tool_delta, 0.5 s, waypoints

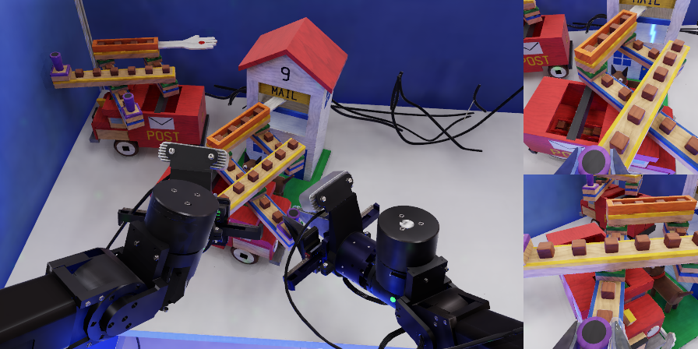R 62 508 387, -65 26 71, 74 1 67, 18. L -62 475 393, 14 43 89, 99 0 -15, 18. Camera 701, 2 73 68, 100 -3 0

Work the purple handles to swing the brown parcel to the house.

R501522500514499495497 L502494504492500504497
